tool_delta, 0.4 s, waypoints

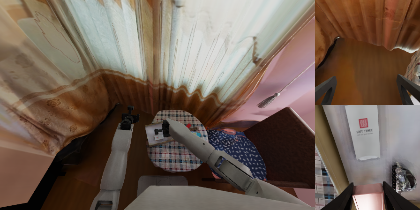R 82 877 327, 0 100 -1, -13 1 99, 43. L -218 731 442, -6 63 77, 99 14 -4, 89. Base. Camera 953, 0 80 60, 100 0 0

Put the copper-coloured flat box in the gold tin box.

R496502524500498500496 L500500500 B500500500
